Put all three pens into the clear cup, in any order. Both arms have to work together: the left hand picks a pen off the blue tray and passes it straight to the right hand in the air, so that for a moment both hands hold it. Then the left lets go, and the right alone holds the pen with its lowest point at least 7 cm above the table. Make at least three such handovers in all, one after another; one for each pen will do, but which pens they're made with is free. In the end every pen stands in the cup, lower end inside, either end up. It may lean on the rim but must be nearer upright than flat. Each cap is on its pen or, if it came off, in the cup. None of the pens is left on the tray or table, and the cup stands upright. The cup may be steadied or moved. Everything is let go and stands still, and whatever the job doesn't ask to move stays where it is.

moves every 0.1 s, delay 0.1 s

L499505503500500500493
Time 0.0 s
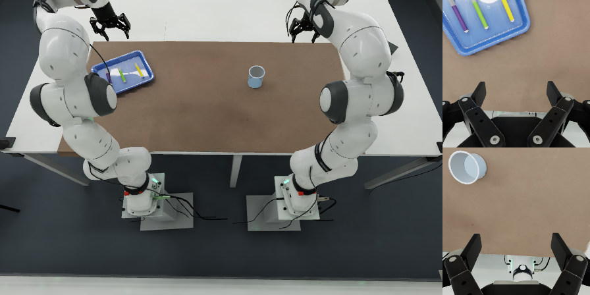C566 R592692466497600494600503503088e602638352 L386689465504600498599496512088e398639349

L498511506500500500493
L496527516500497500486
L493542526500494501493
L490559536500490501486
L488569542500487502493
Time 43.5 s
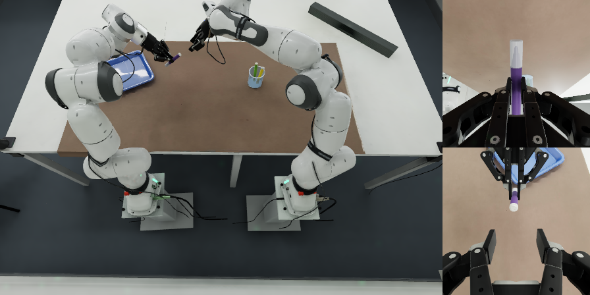C566 R461708477432574504507502600055e579657380 L438731477568573493509502600015e396646368

R452528508501500505500 L506490502502499496490
R466518510501501503500 L506489502502499496490
R477511511 L506489502502499496490
R487503510 L505491501501500497490
R492498509503501500500 L503494500
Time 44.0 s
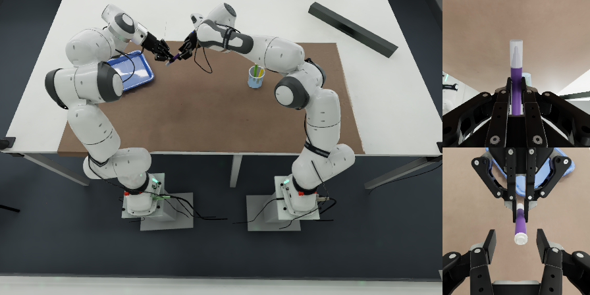C566 R447719476429570502506504600055e572665385 L439729478569572494507501600015e397646367

R495496508503501500500 L502497500
R496496506503501500500
R496497506
R496498505
R497499504
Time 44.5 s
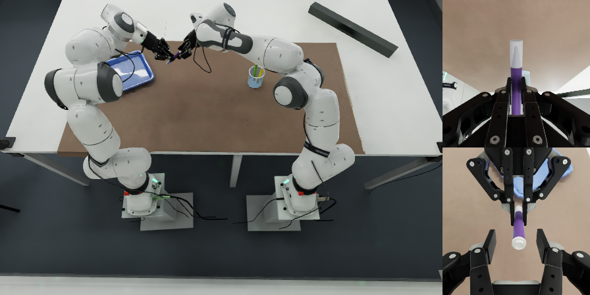C566 R446719477429570503507503600055e571666386 L440728478570571495507500600015e397646367

R497500503
R498500502
hold
hold
hold
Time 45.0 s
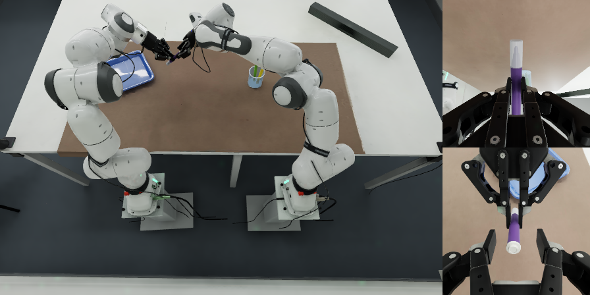C566 R445719478429570505507501600055e570667386 L440728478570571494508500600015e397646367

hold
hold
R500500499500500500460
R501500499500500500460
R500500499500500500460
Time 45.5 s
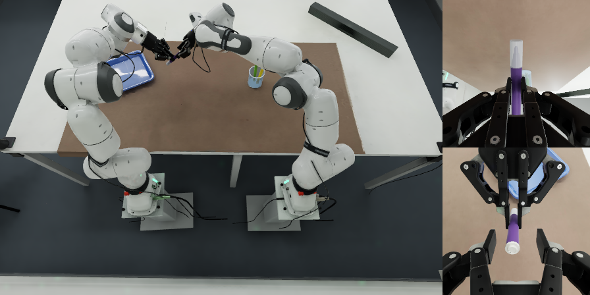C566 R445719478429570505508501600055e570667386 L440728478570571494508500600015e397646367

R500500499500500500460
R501500499500500500476
R503501502500500499484 L502501499
R503501502500500499484 L502501500
R503501502500500499484 L502501500
R503500502
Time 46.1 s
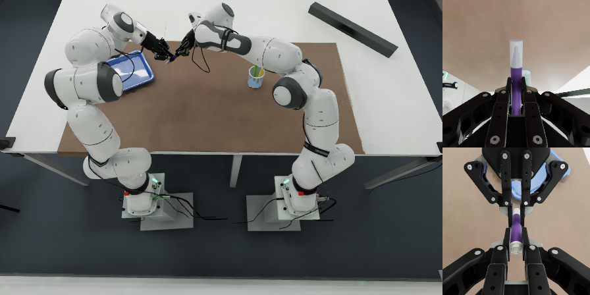C566 R444718478429570504507501600016e570667386 L440728478570571495507500600015e397646367

R502500501
R502500501 L501500499500500500527
R502500501 L501500499500500500527
L500500499500500500527
L499500500501499500516
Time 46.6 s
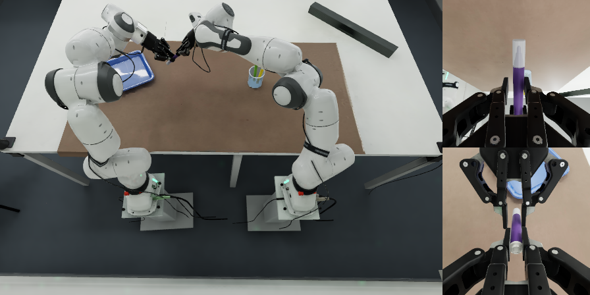C566 R445719478429570505508501600016e570667386 L440728478570571494508501600026e397646367

R503495497 L494497501
R507490496 L489493502
R525482495499499499490 L479482503
R542475493499499497490 L470472503
R565474490499499489490 L459460503500499500540
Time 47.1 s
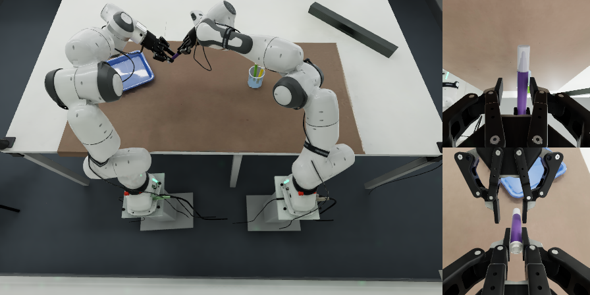C566 R448717480430571505508501600016e572666386 L439727478571570494508500600042e396646367

R581477485500499482490 L452453502500499501540
R591486482500500476490 L450452501500499502540
R594492481500501473490 L451455501500499503530
R593498481500502472490 L459463500499499504517
R592501483500502472490 L466470500499499504500
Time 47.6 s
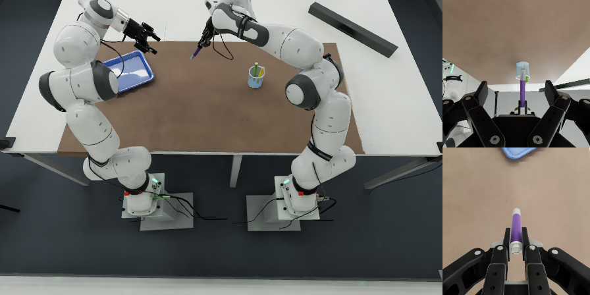C566 R474709481446584505507498600016e580656380 L425712480572569495508499600083e393646366

R591502484500502473490 L475480500498499504500
R591501485500501473490 L481487501498498503500
R590502485499501473490 L487494501497498503500
R590502484499501473490 L490498501497498503500
R584503485499501477490 L491501501497498503500
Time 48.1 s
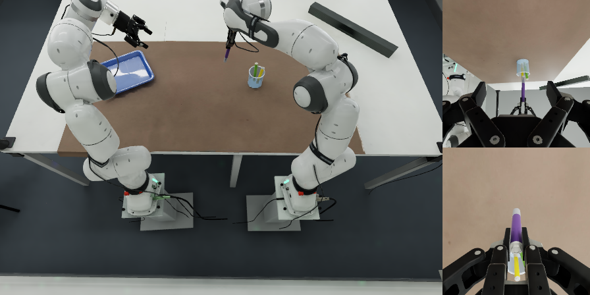C566 R509709479481598507508494600016e585649372 L418703479572569495509497600087e391646366

R578505485500501480490 L491502501497498503500
R566506485500500487490 L491502501497498503500
R556508484499499492490 L491501501497498503500
R541507483499498496490 L493500501498498503500
R530505485499497498490 L495500501
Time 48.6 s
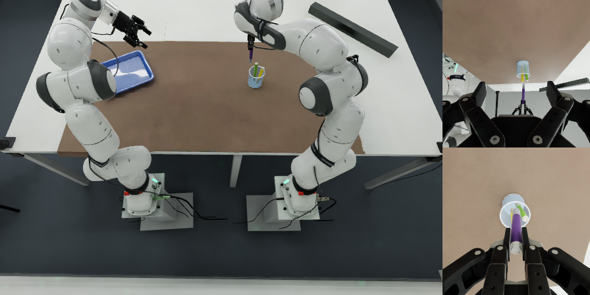C566 R538710479506600507510493599016e589646367 L416703479571570495508499600087e391646366

R517503487500496500490
R508502489501496500490
R504502490501496501490
R502502491501497501490
R502502492501497501490
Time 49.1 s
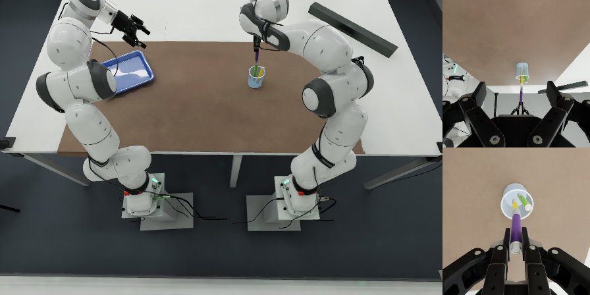C566 R543711477508600506510493599016e591644364 L415703480570571495507500600087e391646367

R502502492501497501490
R502502492500497501490
R502501493
R500501496
R499501498
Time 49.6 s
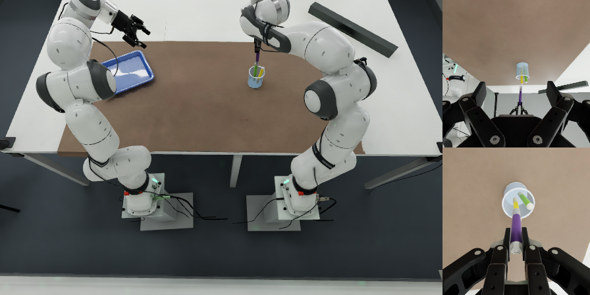C566 R544711476508599507507492599016e591643362 L415703480570571495507500600087e391646367

R497502500
R497501501
R496501501
R497500501
R497500501
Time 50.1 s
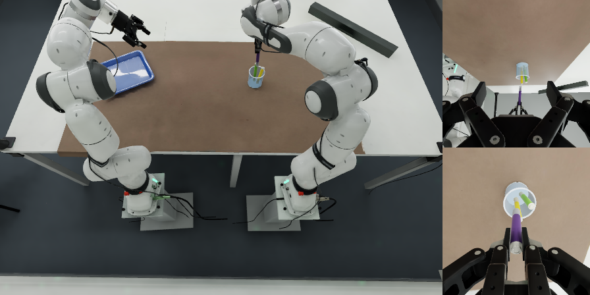C566 R545711475507599507507492599016e592642361 L415703480570571495507500600087e391646367

R498500502
R499500502
R499500502
R499500502
R499500502
R499500502
R499500502
R499500502
R499500502
hold
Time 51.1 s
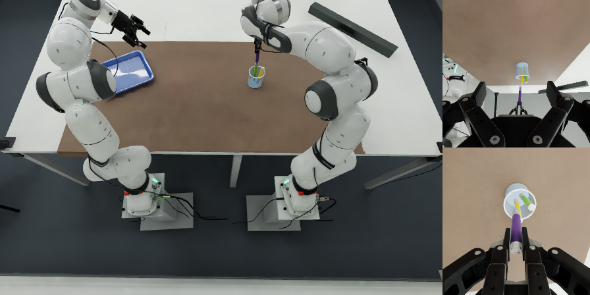C566 R544711475506600507507493599016e591642361 L415703480570571495507500600087e391646367

hold
hold
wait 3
R500510498
R501520498
R501539499
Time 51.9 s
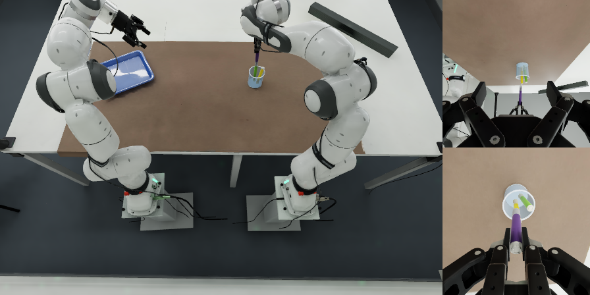C566 R544712476506600507507493600016e591643362 L415703480570571495507500600087e391646367

R501555499
R502565499
R503569498
R504561497
R505553497
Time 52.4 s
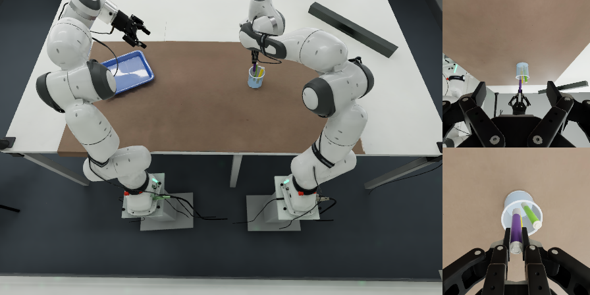C566 R543732476505600505506495600016e591644365 L415703480570571495507500600087e391646367

R505539497503502499490
R505529498503502498490
R505518498503502498490
R505511498503501498490
R505506499503501497490
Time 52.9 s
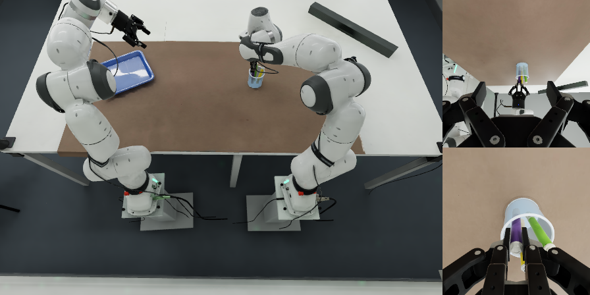C566 R543745476504600504506496600017e590646368 L415703480570571495507500600087e391646367

R506504499503501497490
R505503500503501497490
R505503500503501497490
R505503500503501497520
R505502500503501497520
R505502499503501498520
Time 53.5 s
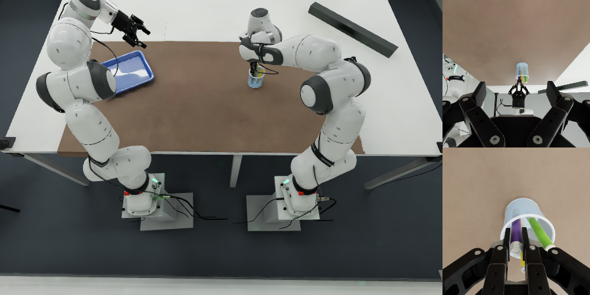C566 R543746476505600505506495600020e590646368 L415703480570571495507500600087e391646367

R503501498502501498512
R502495497
R501489496
R499476495
R498465494
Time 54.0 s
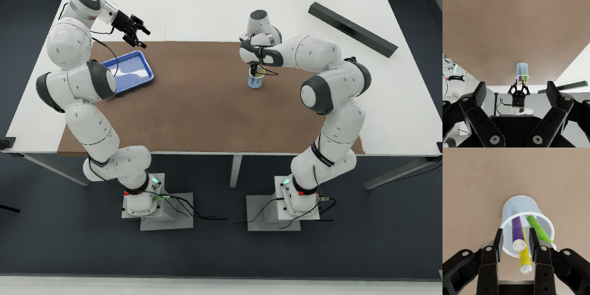C566 R544746476506600507507493599036e590645368 L415703480570571495507500600087e391646367

R498452492
R496443492
R495441493499500500540
R494444493498500501540
R494454493498500501540
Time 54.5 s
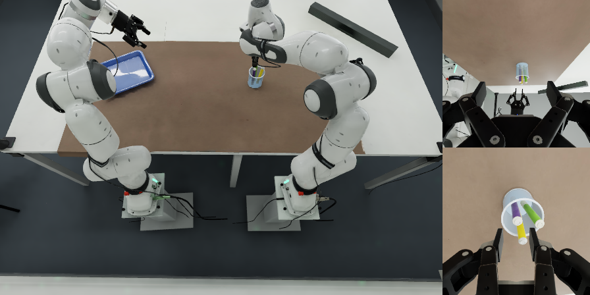C566 R544730475508599509507490599043e591643362 L415703480570571495507500600087e391646367

R493462494497499502538
R493474494497499502526
R493482495496499502514
R493489495496499502500
R493493495496499502500
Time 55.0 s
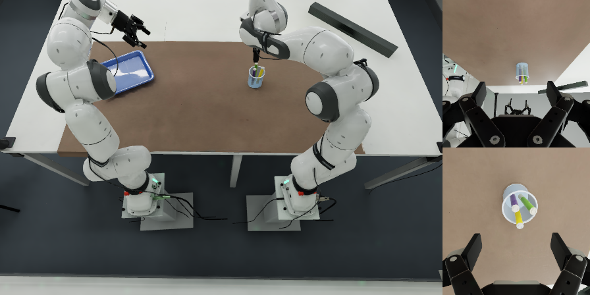C566 R544718474509599510508489599087e592642360 L415703480570571495507500600087e391646367

R493495495496499503500
R493496495496499503500
R493496495496499503500
R493496495496499503500
R493497496497498503500
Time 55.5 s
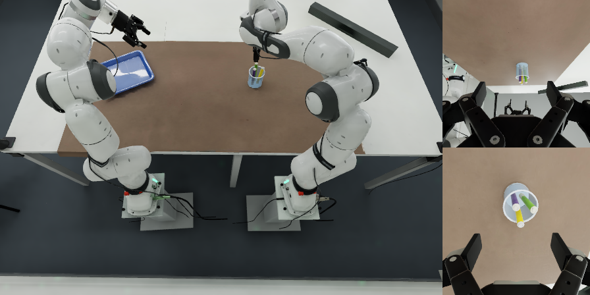C566 R544717474509599509508490599087e592642360 L415703480570571495507500600087e391646367

R494498499498498502500
R496500500
R497501501
R498502501
R499502501
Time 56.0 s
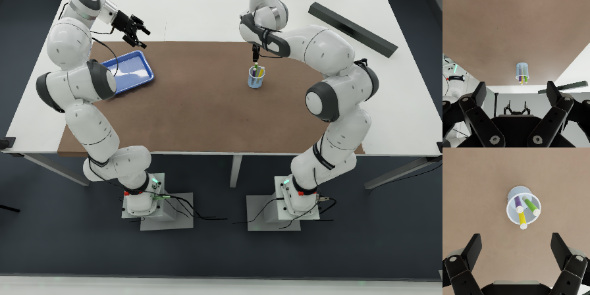C566 R543716473506600507507492599087e592642360 L415703480570571495507500600087e391646367

R499502501
hold
hold
hold
hold
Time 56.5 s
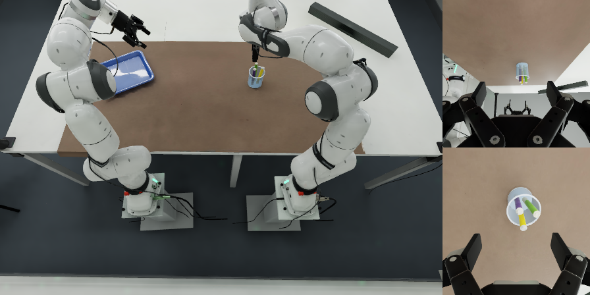C566 R542717473506600507507493600087e591642361 L415703480570571495507500600087e391646366

hold
hold
hold
hold
hold
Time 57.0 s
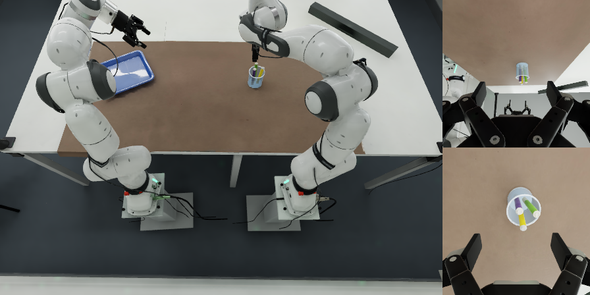C566 R542717473506600507507493600087e591642361 L415703480570571495507500600087e391646366

hold
hold
hold
hold
hold
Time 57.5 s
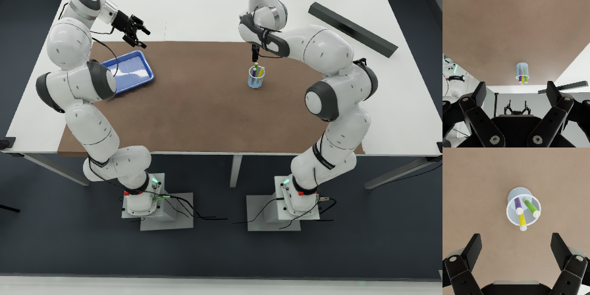C566 R542717473506600507507493600087e591642361 L415703480570571495507500600087e391646366

done
